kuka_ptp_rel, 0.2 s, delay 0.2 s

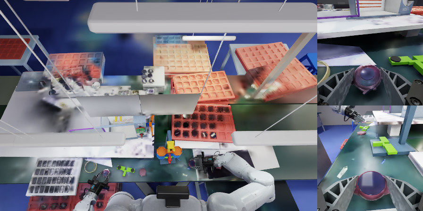R joints -41 -29 -16 -70 53 -43 50, 280 -187 36, -1 90 -43, 100 0 -2, 45. L joints 150 -57 -112 -90 -36 -24 -31, 206 402 34, 88 -23 -42, -25 -97 0, 45. Camera 30 56 1284, 49 0 -87, 1 -100 1

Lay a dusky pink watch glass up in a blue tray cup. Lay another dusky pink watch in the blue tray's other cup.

R: PTP_REL {A1 3.91, A2 7.03, A3 1.78, A4 -11.74, A5 -0.07, A6 8.15, A7 -2.59}
R: GRIP(0.3)
L: PTP_REL {A1 2.91, A2 1.11, A3 -0.19, A4 -8.28, A5 2.58, A6 3.39, A7 0.92}
L: GRIP(0.0)
